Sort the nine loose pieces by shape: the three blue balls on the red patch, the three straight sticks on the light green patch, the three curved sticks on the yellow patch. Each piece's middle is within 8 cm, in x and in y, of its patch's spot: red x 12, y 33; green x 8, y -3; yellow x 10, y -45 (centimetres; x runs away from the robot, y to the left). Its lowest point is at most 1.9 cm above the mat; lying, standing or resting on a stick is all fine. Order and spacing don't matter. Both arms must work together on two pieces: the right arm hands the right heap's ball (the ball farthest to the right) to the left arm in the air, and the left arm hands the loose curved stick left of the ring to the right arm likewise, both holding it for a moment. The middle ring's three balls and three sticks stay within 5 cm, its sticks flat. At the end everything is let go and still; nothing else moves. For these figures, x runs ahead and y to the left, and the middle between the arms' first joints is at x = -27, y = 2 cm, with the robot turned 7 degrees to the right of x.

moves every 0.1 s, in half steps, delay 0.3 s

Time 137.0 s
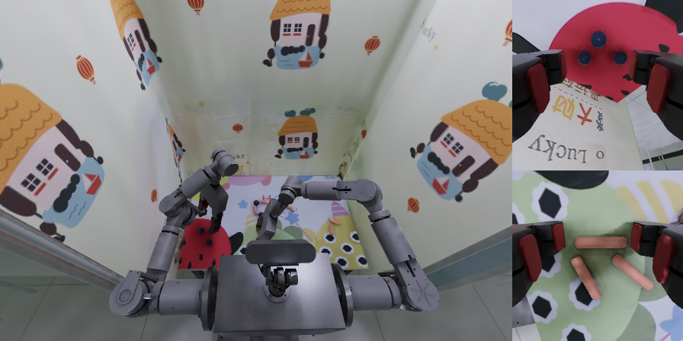C550 R499782366474596506522499598091e587643346 L433760377476595481556498418106e415678353

R503468499
R500454500
R499450502
R500450500
R500472500
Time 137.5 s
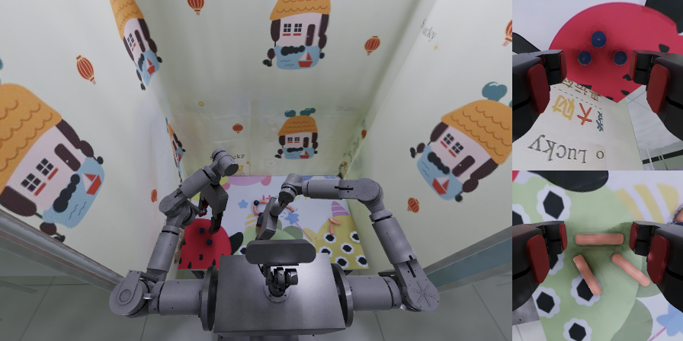C550 R499777366475597506522500598106e588642345 L433760377476595481557498418106e415678353

R500492500
hold
hold
hold
R503500504500504500500e502500501
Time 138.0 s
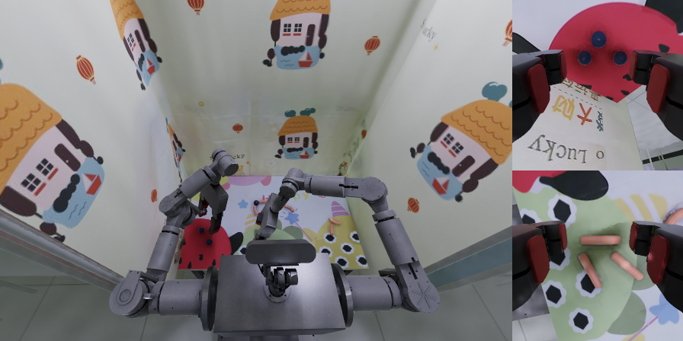C550 R499769365475597506521500598106e590638343 L433760377476595481556498418106e415678353

R507500512498510499500e502502501
R514502527496520498500e501504503
R520504536496530498500e500506504
R527504546495538496500e500508504
R535504552494546495500e497510505
R542506560494554495500e499512506
R548506563494558495500e499512506
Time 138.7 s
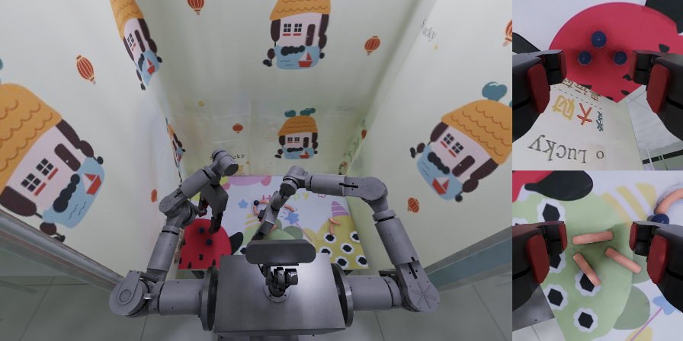C550 R502770371477597508538502592106e590639344 L433760377476595481557498418106e415678353

R553504565494562495500e499512506
R558504565495566497500e501512507
R563504563495570496500e501514507
R565502560495570496500e497516507
R568502557497570496500e498516508
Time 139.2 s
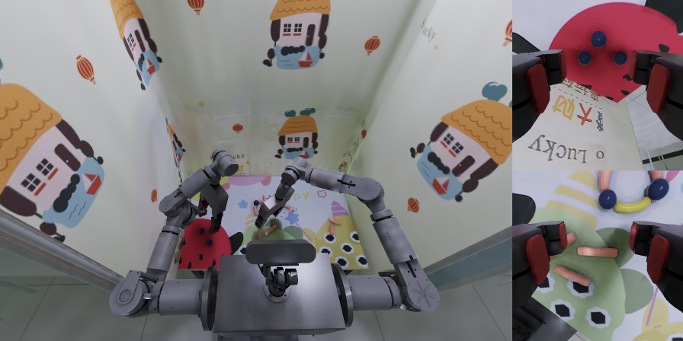C550 R514771388486598512580504560106e589642346 L433760377476595481557498418106e415678353

R567502550497570496500e499514506
R566500543497566496500e497516507
R563500539499562497500e499514506
R560500533499558497500e499512506
R554498526499552497500e498512504
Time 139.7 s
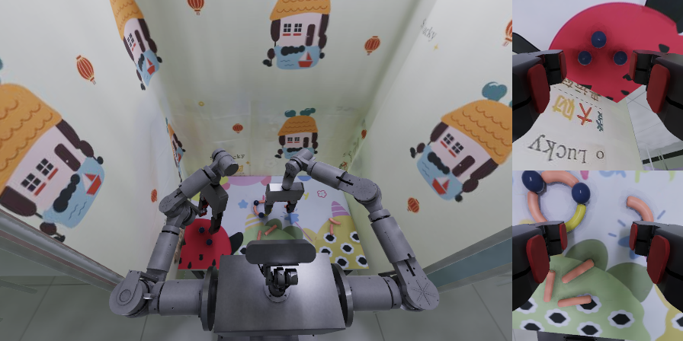C550 R531771403497599514600503500106e589646348 L433760377476595481557498418106e415678353

R546498520501544498500e500508504
R535498514501536498500e501506503
R526500510501526498500e499506502
R517500506500516500500e499504502
R507500503e500500500
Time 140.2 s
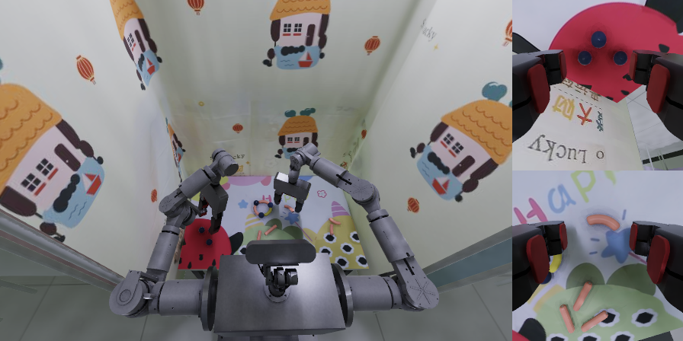C550 R545771410505599513589501454106e588649349 L433760377476595481557498418106e415678353

hold
hold
hold
hold
R502526505e496516505
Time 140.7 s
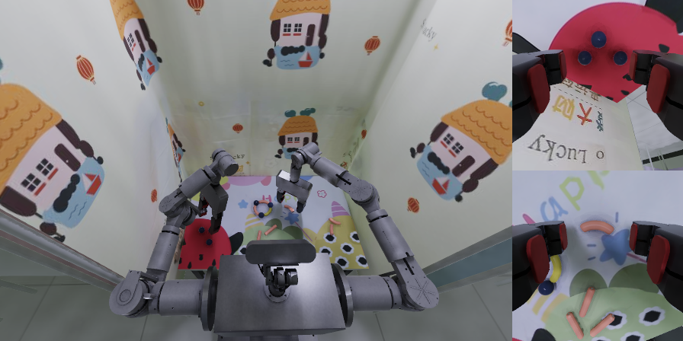C550 R548771411507599512584501446106e588650349 L433760377476595481557498418106e415678353

R506578516e493544514
R506590516e492552516
R504550506e496530509
R499512502
hold
hold
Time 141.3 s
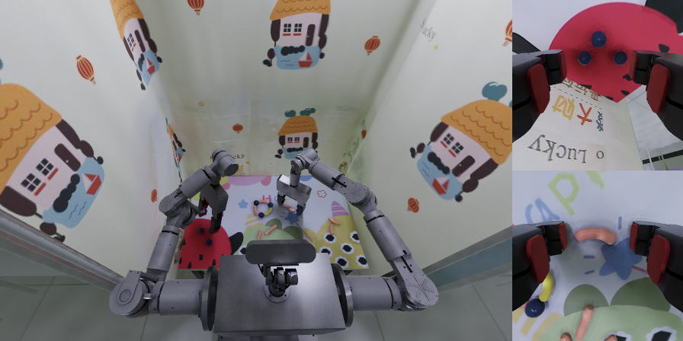C550 R550784413507599512584500445106e587656351 L433760377476595481557498418106e415678353

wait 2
R500502500
R500504500
hold
R500504500
R502504501
R500504500
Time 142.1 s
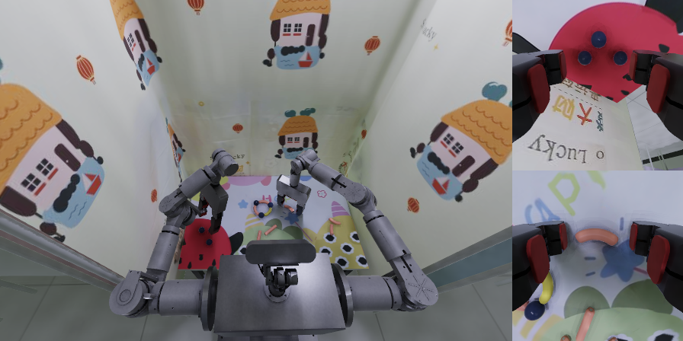C550 R550784414507599512584501445106e587657352 L433760377476595481557498418106e415678353

R500504500
R500504500
R500500500
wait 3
R500498500500500500460
R500498500500500500460
R501500498500500500460
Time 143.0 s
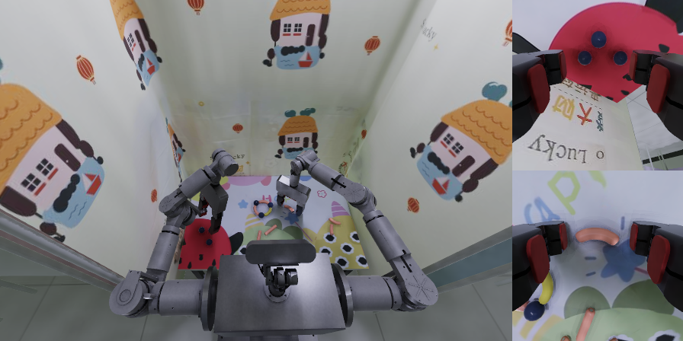C550 R549785414507599512584501445106e587657352 L433760377476595481557498418106e415678353

R501500498500500500460
R501500503500500500460
R500500500500500500461
R500502500500500500462
R500504500500500500462
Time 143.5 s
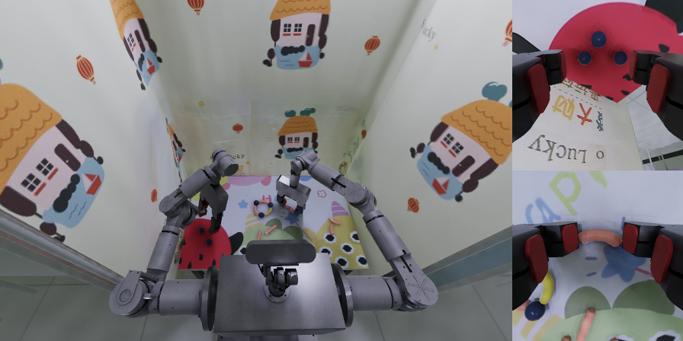C550 R549785414507599512584501445050e587657352 L433760377476595481557498418106e415678353

R500504500500500500463
R502506501
R502494501
R500484500
R500466500
R500452500
R499446502
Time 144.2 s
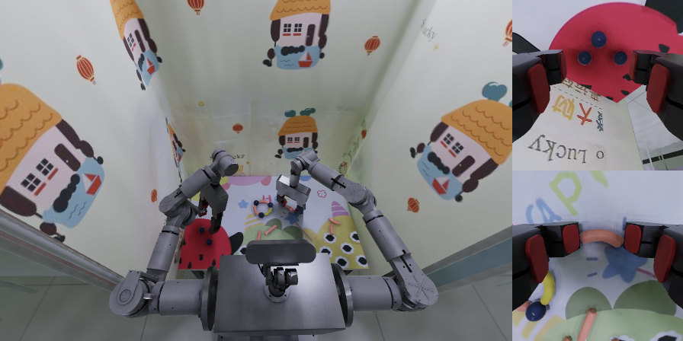C550 R549785414507599512584501445047e587657352 L433760377476595481557498418106e415678353

R502446501
R500468500
R500490500
hold
hold
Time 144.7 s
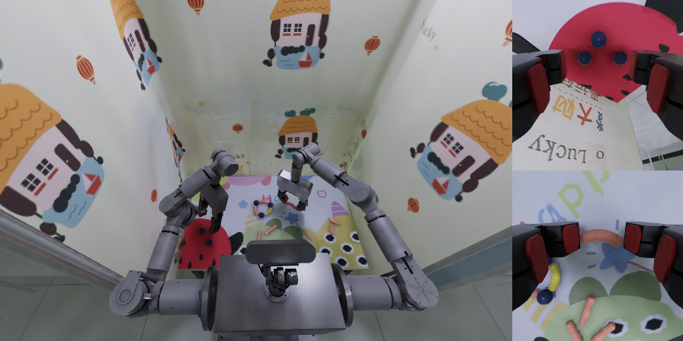C550 R550773414507599512584501445047e587652350 L433760377476595481557498418106e415678353

hold
R501500498e499498497
R504498495504504497490e499486493
R511496490506510496490e499474488
R526498483507516494490e502462481
R548502474507522490490e500456476
R573508462508530488490e501448470
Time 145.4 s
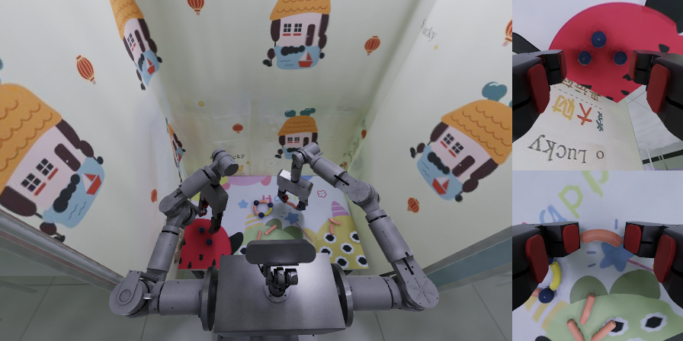C550 R550772413508599513583501444047e587649348 L433760377476595481557498418106e415678353

R603514451507542490490e506442463
R633512444507552490490e508440460
R655510434508562488490e508442455
R664504425510568489490e508446455
R665498423512572493490e511448454
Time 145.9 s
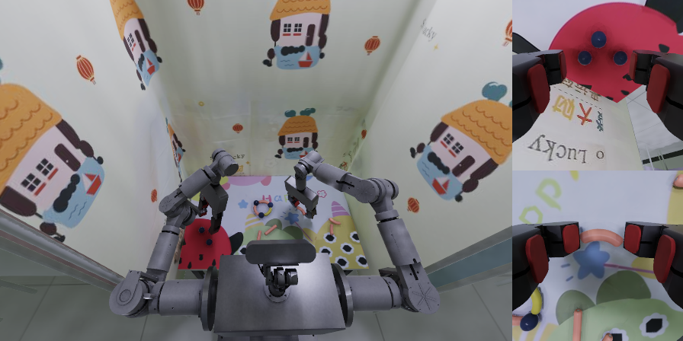C550 R568775403521597515564498423047e588637341 L433760377476595481557498418106e415678353

R656492423516574494490e513454455
R637490426515570496490e511462459
R609490434514560498490e509470467
R579490451512546499490e508478475
R547492471507528499490e505488485
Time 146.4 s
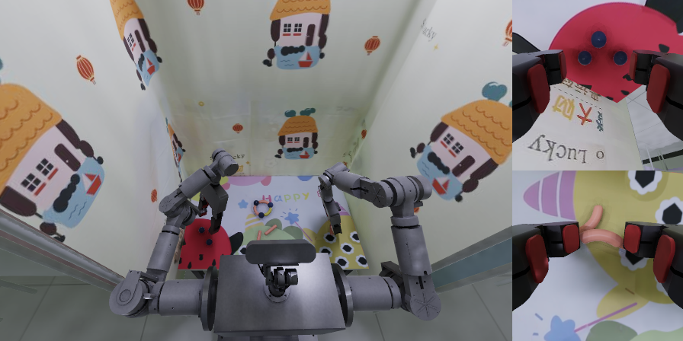C550 R609775384535593507507504400047e590625330 L433760377476595481557498418106e415678353

R516496490502512501490e501496494
R504500497
hold
hold
hold
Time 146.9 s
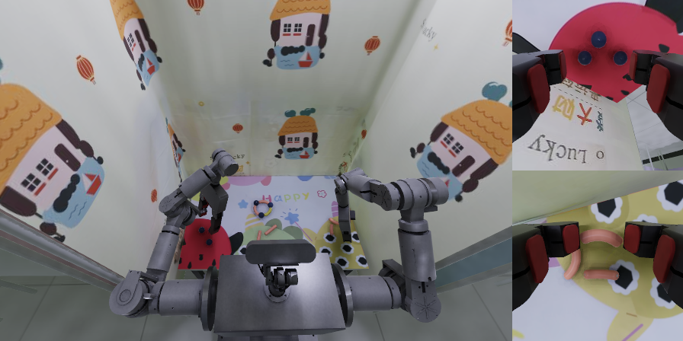C550 R623774374537593502479510403047e591621326 L433760377476595481557498418106e415678353

R502512501
R502524501
R503528499
R501528498
R500518500
R500510500
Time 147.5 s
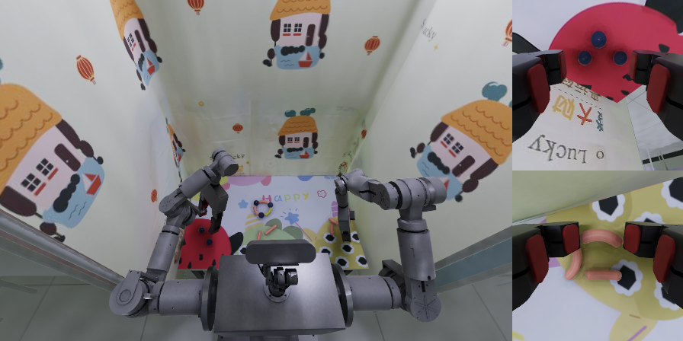C550 R624777375537593502479511403047e591622327 L433760377476595481557498418106e415678353

R501510498
R501508498500500500540
R500502500500500500540e514500504
R500498500500500500540e514498502
R502498501502502501522
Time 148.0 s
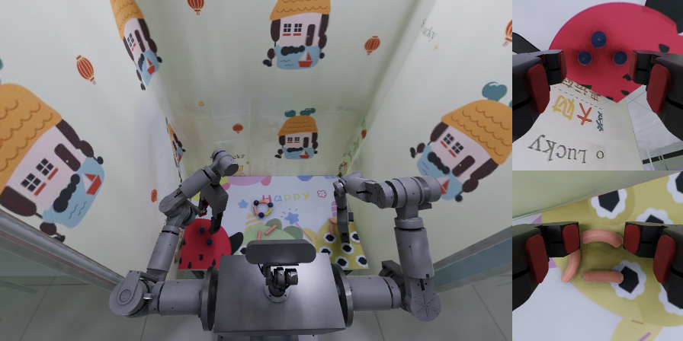C550 R623781375537593502479511403047e591624329 L433760377476595481557498418106e415678353

R502486501501502498537
R500474500500500500508
R503444499e520470472
R502418501500500500509
R502408501
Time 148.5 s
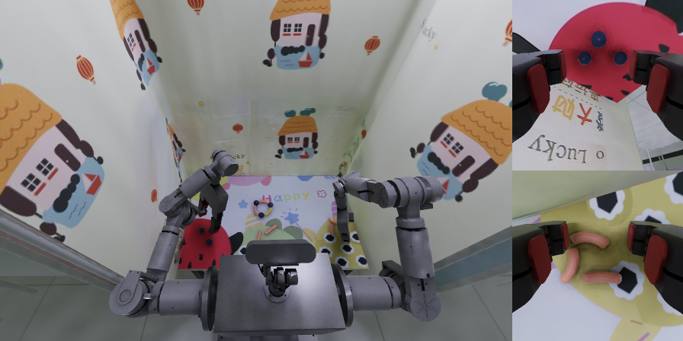C550 R624779374537593502478511403101e592623328 L433760377476595481557498418106e415678353

R500410500
R500448500
R500484500
hold
hold
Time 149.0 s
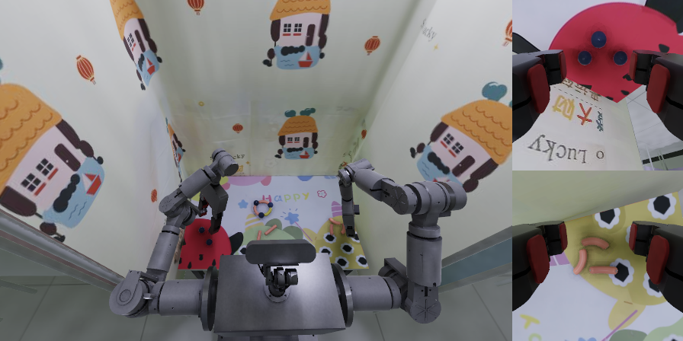C550 R624760375537593502478511403106e595615319 L433760377476595481557498418106e415678353

hold
hold
hold
hold
hold
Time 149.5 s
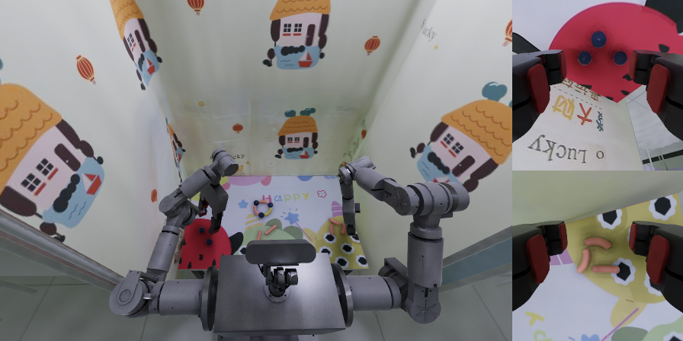C550 R624758375537593503479511403106e596614318 L433760377476595481557498418106e415678353

hold
hold
hold
hold
hold
